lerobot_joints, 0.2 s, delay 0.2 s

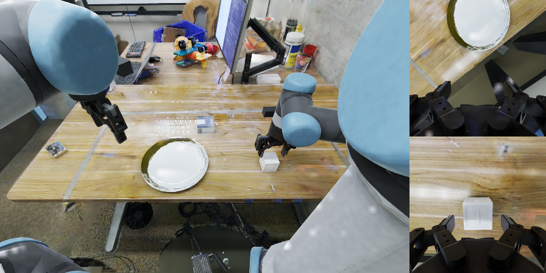R joints -194 -86 131 -135 -90 -16, 429 -218 77, 0 0 -100, 4 -100 0, 75. L joints -203 -116 117 -90 -91 17, 326 253 306, -2 -1 -100, -64 -77 2, 85. Camera -4 30 628, 69 -1 -72, -1 -100 -1
{"right_j1.pos": -194.0, "right_j2.pos": -85.6, "right_j3.pos": 130.7, "right_j4.pos": -135.0, "right_j5.pos": -90.0, "right_j6.pos": -16.4, "right_grip.pos": 88, "left_j1.pos": -203.1, "left_j2.pos": -116.4, "left_j3.pos": 116.9, "left_j4.pos": -89.6, "left_j5.pos": -90.9, "left_j6.pos": 16.7, "left_grip.pos": 100}

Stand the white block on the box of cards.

{"right_j1.pos": -194.1, "right_j2.pos": -79.9, "right_j3.pos": 133.3, "right_j4.pos": -143.3, "right_j5.pos": -90.0, "right_j6.pos": -16.6, "right_grip.pos": 88, "left_j1.pos": -203.1, "left_j2.pos": -116.4, "left_j3.pos": 116.9, "left_j4.pos": -89.6, "left_j5.pos": -90.9, "left_j6.pos": 16.7, "left_grip.pos": 100}
